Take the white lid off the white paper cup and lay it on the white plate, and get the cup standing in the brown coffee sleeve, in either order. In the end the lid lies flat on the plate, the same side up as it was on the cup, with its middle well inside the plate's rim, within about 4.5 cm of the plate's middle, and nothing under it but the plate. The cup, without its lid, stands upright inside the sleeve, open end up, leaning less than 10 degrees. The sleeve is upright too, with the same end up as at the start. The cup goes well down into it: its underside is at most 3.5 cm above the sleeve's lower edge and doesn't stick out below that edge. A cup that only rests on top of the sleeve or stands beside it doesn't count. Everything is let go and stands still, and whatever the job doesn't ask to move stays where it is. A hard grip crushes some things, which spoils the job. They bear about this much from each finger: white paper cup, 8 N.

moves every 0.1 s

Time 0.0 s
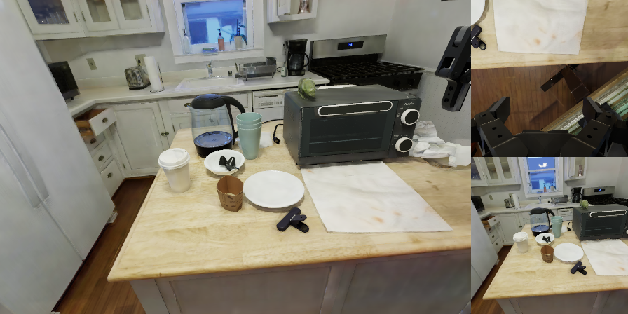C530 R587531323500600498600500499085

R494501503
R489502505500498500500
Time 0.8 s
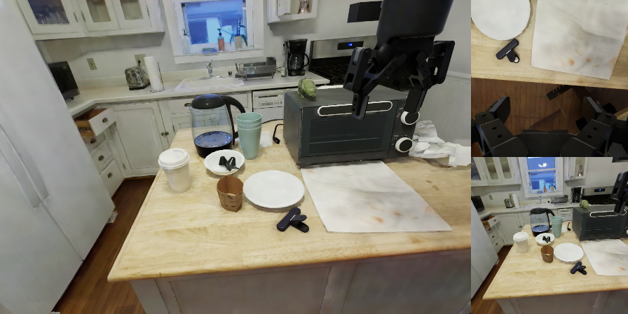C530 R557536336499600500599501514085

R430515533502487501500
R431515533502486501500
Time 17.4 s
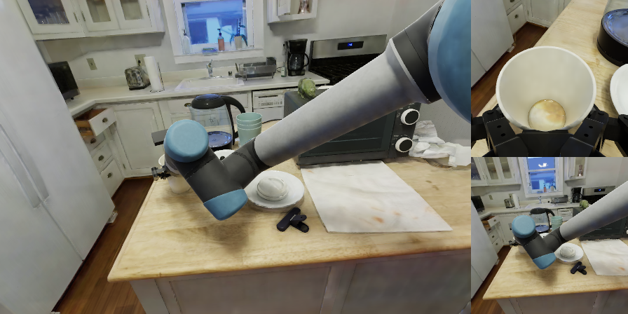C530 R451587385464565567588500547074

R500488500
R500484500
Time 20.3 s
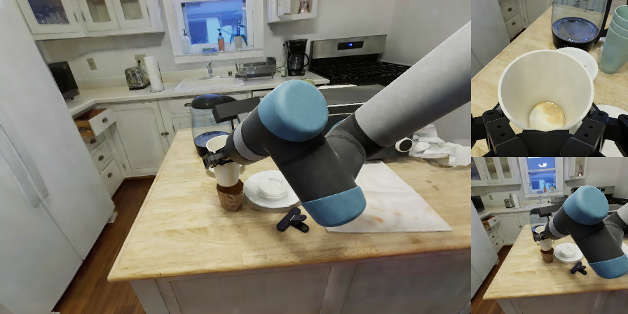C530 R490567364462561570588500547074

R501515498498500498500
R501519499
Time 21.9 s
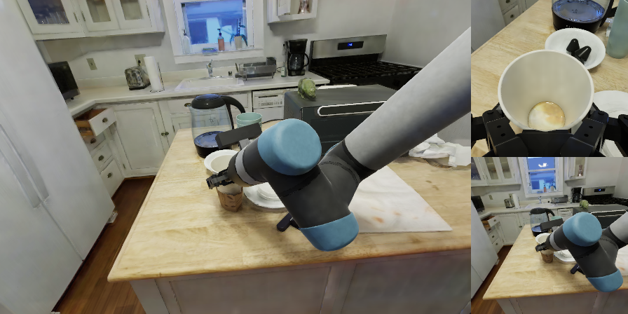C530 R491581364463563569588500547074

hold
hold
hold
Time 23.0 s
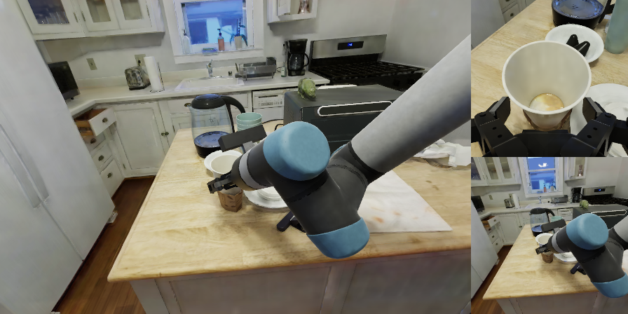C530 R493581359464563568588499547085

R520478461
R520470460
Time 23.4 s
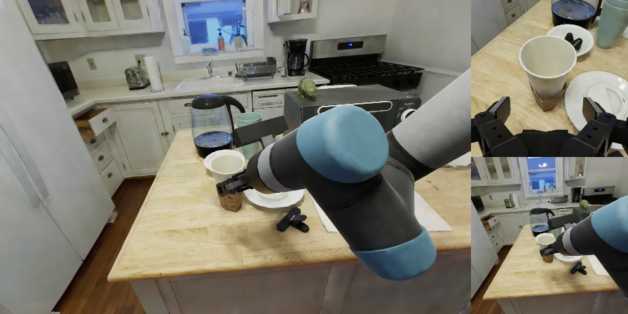C530 R500572347463563569588500547085

R504490493
R502495496
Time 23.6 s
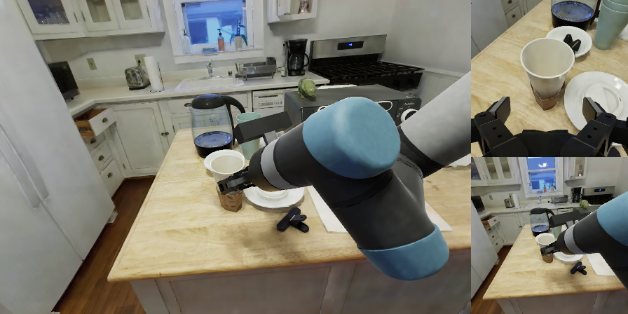C530 R501570346463563569588500547085

hold
hold
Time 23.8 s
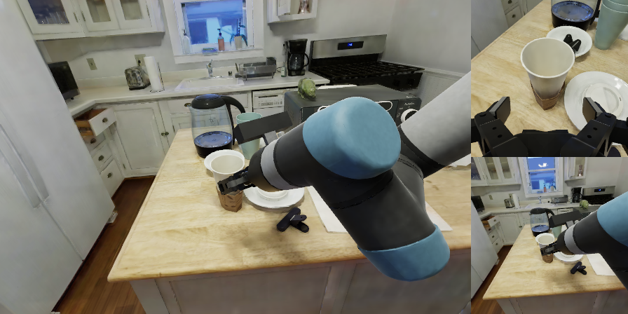C530 R500570345463563569588500547085

hold
hold
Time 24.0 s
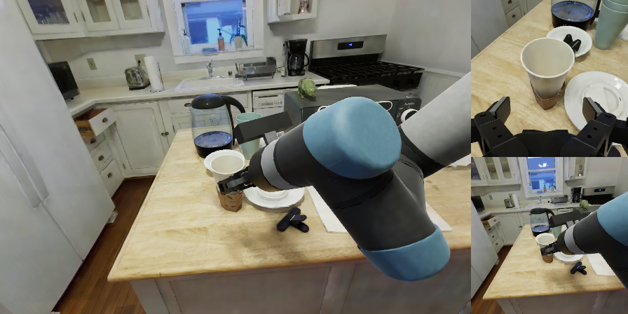C530 R501570345463563569588500547085

hold
hold
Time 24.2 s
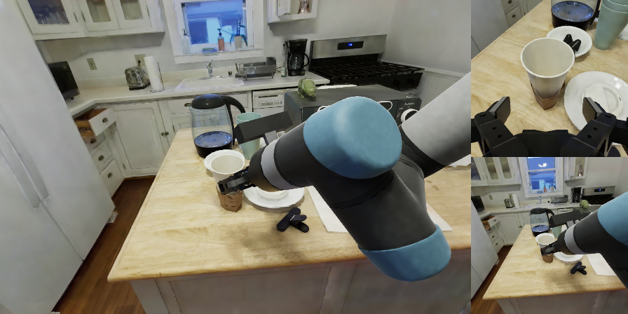C530 R501570345463563569588500547085

hold
hold
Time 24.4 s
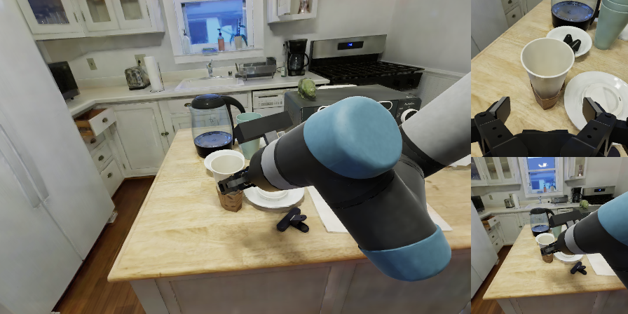C530 R501570345463563569588500547085

hold
hold
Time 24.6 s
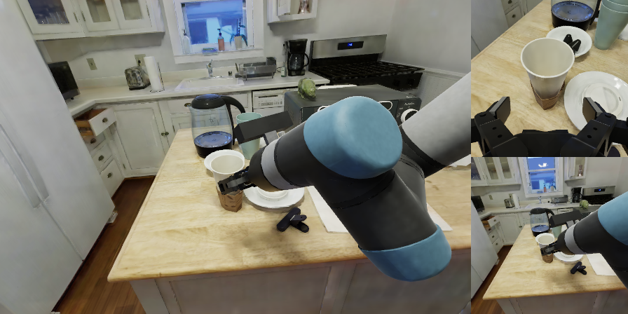C530 R501570345463563569588500547085

hold
hold
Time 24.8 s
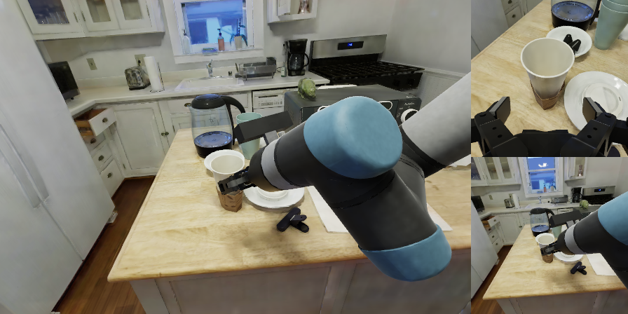C530 R501570345463563569588500547085

done
